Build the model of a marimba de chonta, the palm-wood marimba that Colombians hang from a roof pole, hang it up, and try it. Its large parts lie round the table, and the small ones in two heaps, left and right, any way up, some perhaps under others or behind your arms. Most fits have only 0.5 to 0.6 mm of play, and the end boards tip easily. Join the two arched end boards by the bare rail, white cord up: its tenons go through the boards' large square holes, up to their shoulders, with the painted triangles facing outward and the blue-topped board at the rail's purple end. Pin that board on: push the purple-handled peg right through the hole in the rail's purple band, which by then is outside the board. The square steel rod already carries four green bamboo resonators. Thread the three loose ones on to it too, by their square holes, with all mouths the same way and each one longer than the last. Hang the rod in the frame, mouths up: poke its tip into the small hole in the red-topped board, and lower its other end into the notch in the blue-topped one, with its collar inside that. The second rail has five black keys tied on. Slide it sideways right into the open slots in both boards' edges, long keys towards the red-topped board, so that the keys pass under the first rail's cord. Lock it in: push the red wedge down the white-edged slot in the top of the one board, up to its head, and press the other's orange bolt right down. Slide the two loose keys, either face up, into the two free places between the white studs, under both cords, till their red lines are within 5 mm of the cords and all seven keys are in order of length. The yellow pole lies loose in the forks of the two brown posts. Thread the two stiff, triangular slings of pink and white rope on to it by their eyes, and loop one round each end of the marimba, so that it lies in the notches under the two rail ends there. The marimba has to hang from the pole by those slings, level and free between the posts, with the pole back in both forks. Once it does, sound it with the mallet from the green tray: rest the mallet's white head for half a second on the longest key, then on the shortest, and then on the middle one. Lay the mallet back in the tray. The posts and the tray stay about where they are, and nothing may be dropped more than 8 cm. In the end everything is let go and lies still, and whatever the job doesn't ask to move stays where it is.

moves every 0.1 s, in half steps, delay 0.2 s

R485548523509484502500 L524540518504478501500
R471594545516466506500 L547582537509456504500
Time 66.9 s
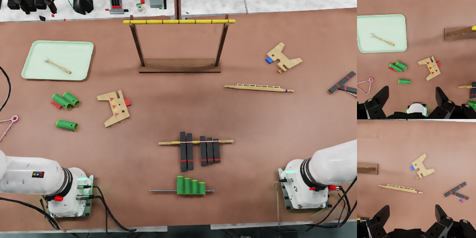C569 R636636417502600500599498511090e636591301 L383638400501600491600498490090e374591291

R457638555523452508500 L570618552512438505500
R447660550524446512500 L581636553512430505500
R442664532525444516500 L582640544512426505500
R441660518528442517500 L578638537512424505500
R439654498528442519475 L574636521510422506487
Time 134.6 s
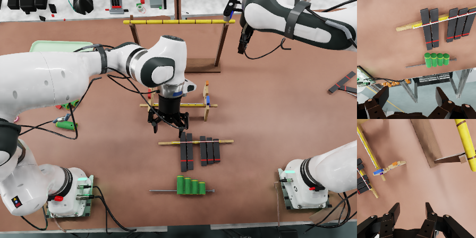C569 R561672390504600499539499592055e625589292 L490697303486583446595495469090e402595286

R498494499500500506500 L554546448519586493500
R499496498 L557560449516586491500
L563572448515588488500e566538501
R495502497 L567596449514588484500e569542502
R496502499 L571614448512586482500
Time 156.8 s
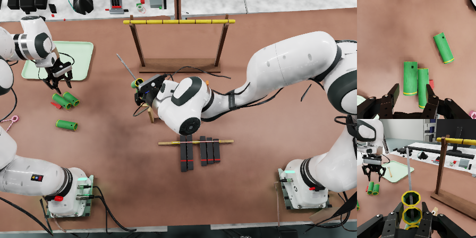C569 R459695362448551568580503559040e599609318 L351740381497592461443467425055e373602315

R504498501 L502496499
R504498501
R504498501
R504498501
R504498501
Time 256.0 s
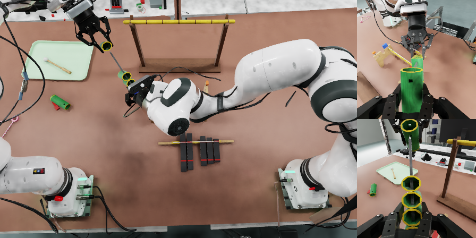C569 R450695362446550568579502561039e592612316 L429671389548572450422509438040e374598309

hold
hold
hold
hold
hold
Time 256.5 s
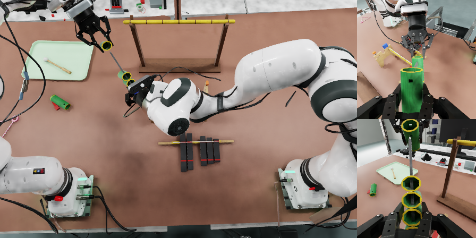C569 R450695362446550568579502561039e592612316 L429671389548572450422509438040e374598309

hold
L501502498
L501502496
L500502494
L502504493502500499490
L502504491
L504506491
L504506491
L504506491
L502506491
L502506491
L502504491
L502502493
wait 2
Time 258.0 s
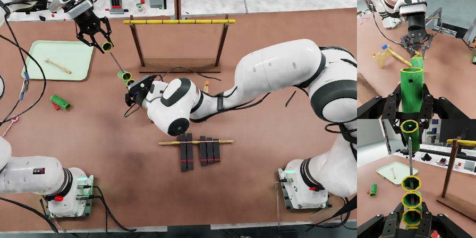C569 R450695362446550568579502561039e592612316 L429671388548572449421509439040e374598309

L498496499
L498496499
hold
hold
hold
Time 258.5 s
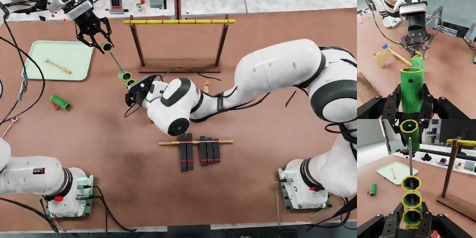C569 R450695362446550568579502561039e592612316 L430671388548573451422510438040e375598308

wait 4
L500502500
L502504499
L503504497
L503506497
L505506497
L507506496
L507506494
L509508494
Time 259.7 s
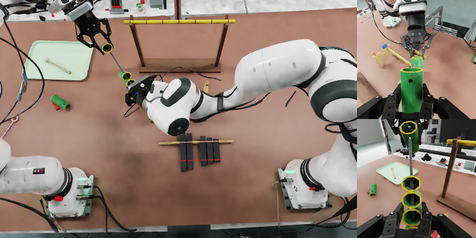C569 R450695362446550568579502561039e592612316 L429672388548572450422509438040e375597308

L509506494
L509506494
L507504494
L507504494
L507504494
L507504494
R498496501 L507504494
R498496501 L507502494
R498496501 L507502494
R496496501 L507502494
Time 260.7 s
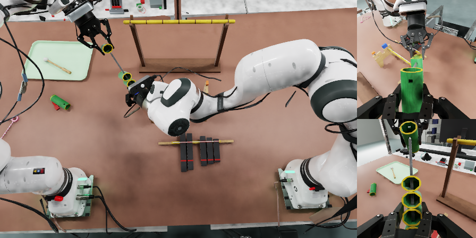C569 R450695361446550568579502561039e592612316 L429672387548573451422510438040e375597307

R497496503 L507502494
R497494503 L507500496
R497494503 L507500496
R497494503 L507500496
R497494503 L507500496
R497494503 L507500496
R497494503 L507500496
R497494503 L507500496
R497494503 L507500496
R497494503 L504500499
R499496502 L501500502
R499496502 L499498504
R499496502 L496496507
R499496502 L498496507
R499496502 L500494506499502498490
L502494506
L503494503
L503494503
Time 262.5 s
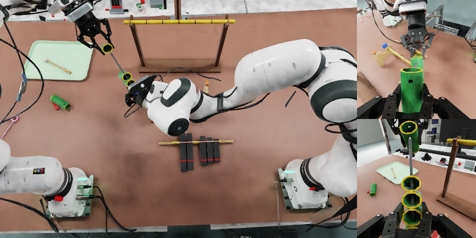C569 R450695361446550568579502561039e592612315 L429672388548573452422510438040e375597307

L503496503
L503496503
L503496503
L503496503
L503496503
L503496503
L501496504
L501496504
L501496504
L501496504
L501496504
L501496504
L501496504
L501496504
L501496504
L501496504
L501494504
L499492504
L501490504
L502490501
L502490501
L502490501
L502492501
L502492501
L502492501
L502492501
R502504499 L502494501
R501506498 L501498504
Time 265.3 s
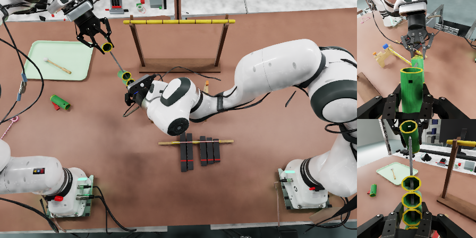C569 R450694362446550568579502561039e592612315 L430671387548573452422511439040e375597307

R503508497 L498502507
R506516492 L493502512
R506518492 L491502513
R506516492 L491500513
R506516492 L491500513
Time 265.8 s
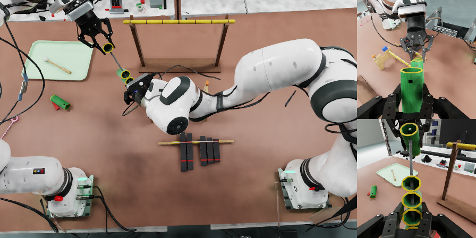C569 R449693363446549569579502561039e592612316 L431670386548572450421511440040e375597307

R506514492 L492500510
R504510493 L493500506
R501504498
L497502497
R499496502 L497502497
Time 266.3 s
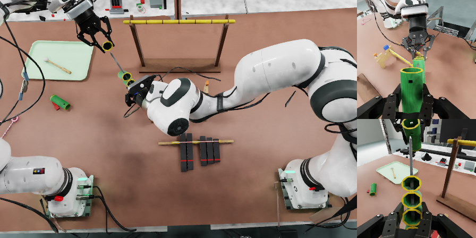C569 R450695361447550568579501561039e592612316 L430670388549572451422511439040e375598308

R499496502 L497502497
R499496502 L497502497
R499496502 L497502497
R499496502 L497502497
R499496502 L497502497
R499496502 L497502497
R499496502 L497502497
R499496502 L498504494
R501496502 L500506494
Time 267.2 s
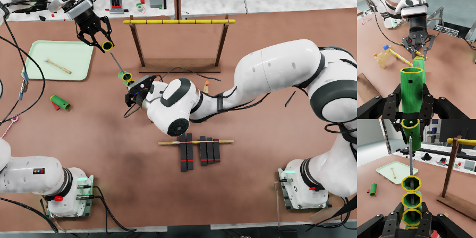C569 R450695361446550568579502561039e592612316 L430670388548572450422510439040e375598308

L500506494
L502508491
L502506493
L503506495
L501504496
L501504496
L501504498
L501504498
L501502498
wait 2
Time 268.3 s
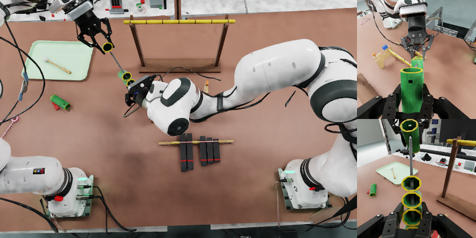C569 R450695362446550568579502561039e592612316 L430671387548572450422510439040e375598308

hold
hold
hold
hold
hold
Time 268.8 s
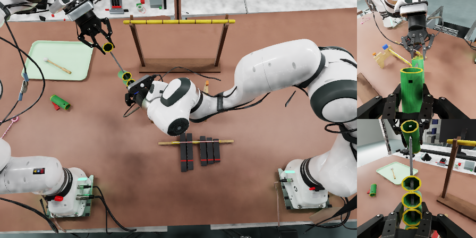C569 R450695362446550568579502561039e592612316 L430671388548572451422510438040e375597308

hold
hold
hold
hold
hold
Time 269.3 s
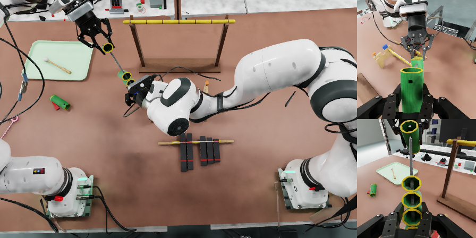C569 R450694362446550568579502561039e592612316 L430671387548572451422510439040e375597307

L500500500
L501500498
hold
L503500495
L505502495
L505504495
L505504495
L505504497
L505504497
L507504494
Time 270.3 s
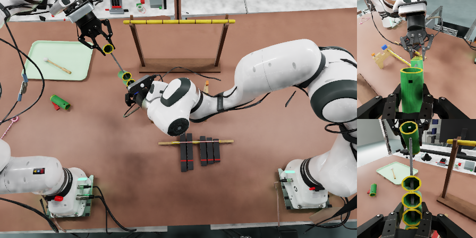C569 R450695361446550568579502561039e592612316 L431672386548572450421510439040e375597307

L505504497
L505502497
L503500497
L503500497
L503500497
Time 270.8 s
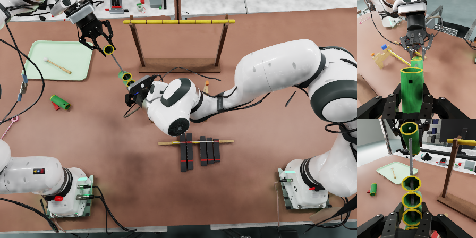C569 R450695361446550568579502561039e592612316 L431672386548573451421510439040e375597306

L503502497
L503502497
L504500499
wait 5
L504504499502500499490
L502508499503500503490
L503512497503498505490
L503514495503498505490
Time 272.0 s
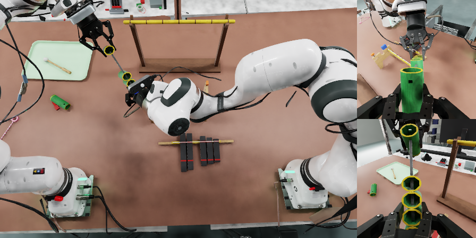C569 R450694362446550568579502561039e592612315 L432673386548573451421510439040e375596306

R497504497 L502514493503498505490
R497504497 L502514491
R497504497 L502512491
R497504497 L502512491
R497504497 L504512491
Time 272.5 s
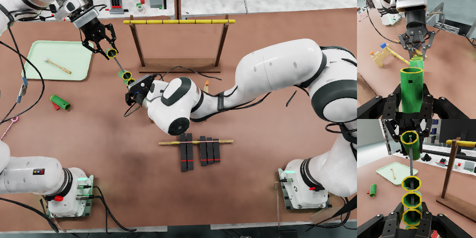C569 R450694362446550568579502561039e592612316 L433676384547574452422510439040e376596304

R497504497 L504512491
R497504497 L502508493
R498504499 L502508493
L505508495
L503506497
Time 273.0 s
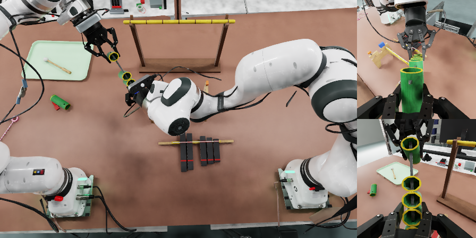C569 R450694361446550568579502561039e592612315 L434679382546574452422509439040e376595303

hold
hold
L501496502
L501496504
L501496504
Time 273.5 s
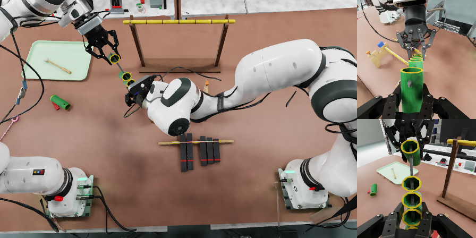C569 R450695361446550568579502561039e592612315 L435680381546575452422509439040e376595303

L501496502
L499496502
hold
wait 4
L498498501500500500514
L498498501500500500510
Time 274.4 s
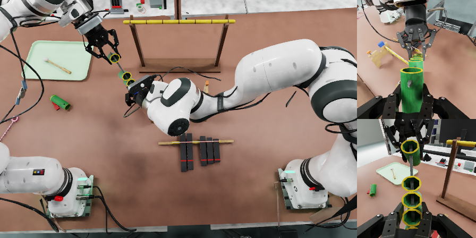C569 R450694362446550568579502561039e592612315 L435679382546575453422510439040e376595302

L498500501500500500510
hold
R498496501
R498490501
R498488501
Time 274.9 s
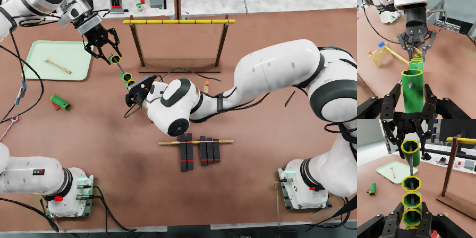C569 R450696361447551568580502561039e591613316 L435679382546575453422510439050e376595302

R499492498
R499494498
R501496498
R502496499
R502496499
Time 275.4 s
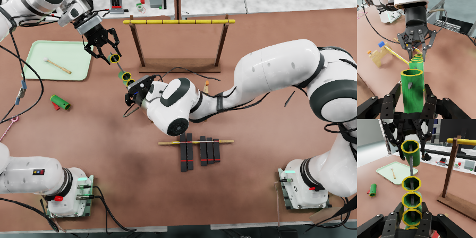C569 R449695362446550568580503561039e591613316 L434679382546575453422510438050e376595303

R502496499 L492486515498502499500
R502496499 L483472528495502497500
R502496499 L473458538490504494500
R502496499 L470450550490504494500
L481466545491504496460
L492482533493504498460
L501496520494502500460
R504504499 L506498513496502501472
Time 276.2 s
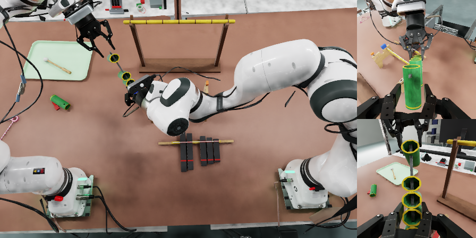C569 R449694362446550568580503561039e591613316 L429672386548572451422510439032e375597306

R504504499 L505496509496502501487
R504504499 L505494509496502501495
R504504499 L504496507
R504504499 L504500507
R504504499 L503504503
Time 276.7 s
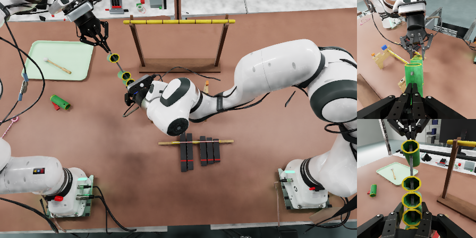C569 R449694362446550568579502561039e591612316 L429672388548571449421510439004e374598309

L502502501
hold
hold
hold
L505512488
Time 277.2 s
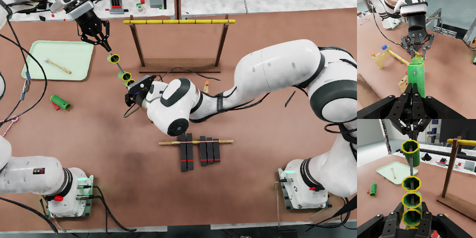C569 R450695361446550568579502561039e591612316 L430672388548571448421509439004e375599310

L513524480
L519534472
L522542467
L522544467
L520540468506496498496
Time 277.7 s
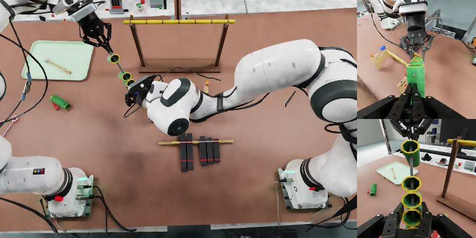C569 R450695361446550568579502561039e592612316 L432675386547570446420507440004e375599310

L516532469506496498514
L513524472506496498500
L509516473508496498500
L510514475507496496490
L506510478507496496486
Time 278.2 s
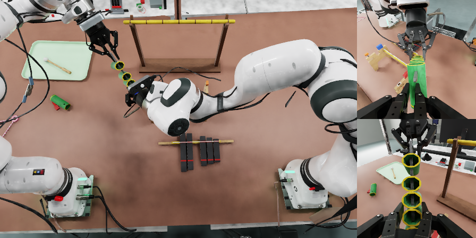C569 R450695361446550568579502561039e592612315 L436681383546571446420506440018e376598309

L507510479507498496487
L509512479507498496500
L509512481507498494500
L508508483507496494500
L505504486507496494496
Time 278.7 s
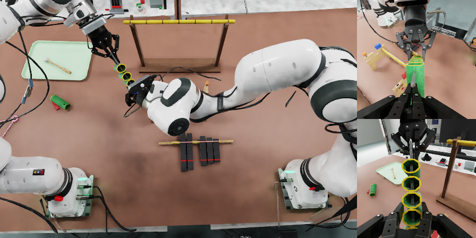C569 R450695362446550568579502561039e592612315 L437683381545571446420505440004e376598308

L503500489507496494514
L503500489507496494500
L503500489507496494500
L503498487505498495490
L500500485503498495486
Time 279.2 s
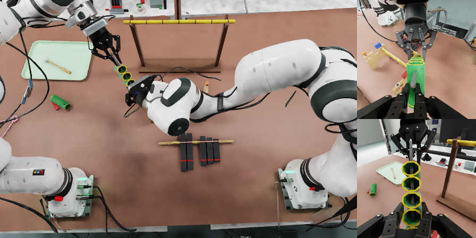C569 R450695362446550568579502561039e592612315 L437684381546572448421507440018e377597307

L499504488501498496487
L498506494
L499506496
R499496502 L500504500
R499496502
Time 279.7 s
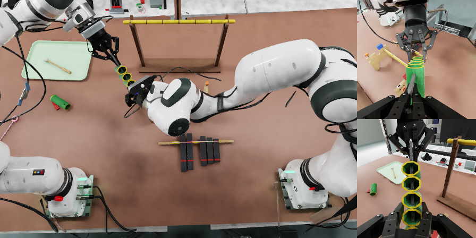C569 R450695361446550568579502561039e592612315 L437683379548572450422510439004e377595304

R499496504
R499496504
R499496504 L476486525498502501540
R499496504 L451470549501502502540
R497496503 L410496543509498510540
R497500497 L376530533515494519540
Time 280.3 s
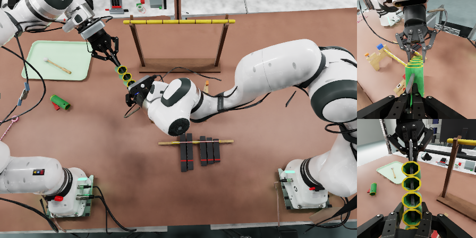C569 R450695362446550568579502561039e592612316 L436683380549572450422510438019e376595303

R497502495 L358568510521492525533
R497504497 L356588487526488528520
R498504499 L357594468529488530507
R499504498 L356592458531488531500
R499504498 L356588456532488533500
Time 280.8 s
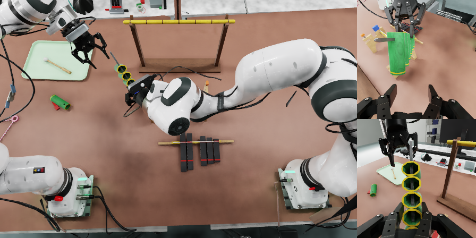C569 R450694362446550568579502561039e592612315 L412695385544581462426509433064e373594299

R499504498 L354586457532488533500
R499504498 L354584459532488533500
R499504498 L357584460532490533500
R499504498 L357584462529490531500
R499504498 L358584466529490531500
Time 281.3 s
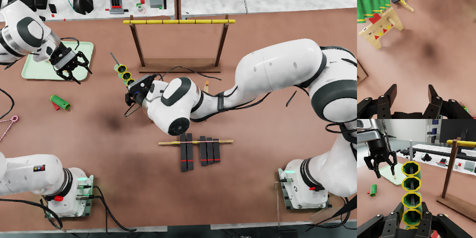C569 R450694362446550568579502561039e592612315 L386714379532593483432510428064e372590288

R499504498 L363578469529490530500
R500504500 L370574471529490530500
L382564476526492526500
L393558479523494525500
L405550486518496522500
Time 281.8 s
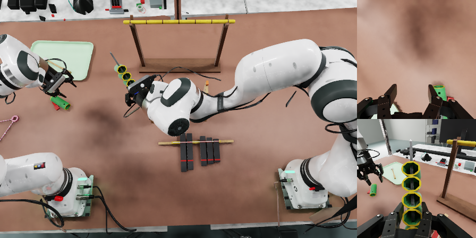C569 R450695361446550568579502561039e592612315 L361733373517599503438513423064e370589284

L415548492516498521500
L427544499513498517500
L436542503510500516500
L457530510507502511500
L475518513504502507500
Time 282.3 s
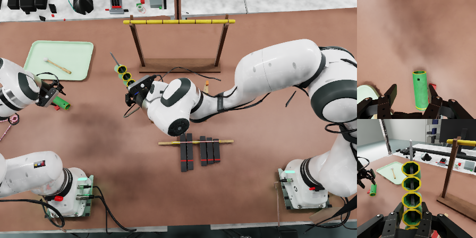C569 R450695361446550568579502561039e592612316 L345741368505599514440514421064e368590287

L488506518
L493500519
L495498518
L495498518
L496498518
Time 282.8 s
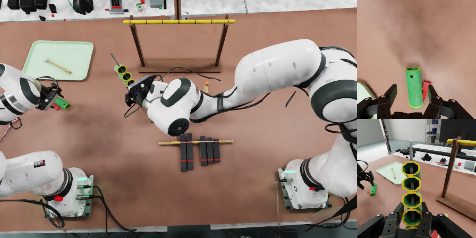C569 R450695361446550568579502561039e592612316 L343744368503599515440514421064e367590290

L498500515
L497502513
L498504509
L499504504
hold
